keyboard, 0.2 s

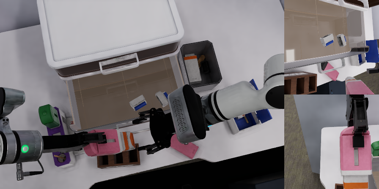R 0 699 106, -70 70 -14, -20 0 98, 58. L -104 668 85, 69 71 14, 70 -70 14, 33. Camera 978, 0 96 28, 100 0 0

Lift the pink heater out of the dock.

R> a7 f9 s4 L> x32
